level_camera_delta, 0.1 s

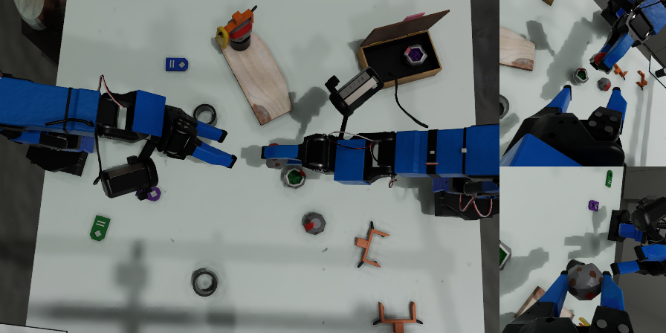R 46 596 113, -80 59 9, -59 -81 4, 35. L -42 582 129, 82 57 -6, 33 -56 -76, 49. Camera 722, 0 99 16, 100 0 0

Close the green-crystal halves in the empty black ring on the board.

R501501498468523501465 L501499499466476503501
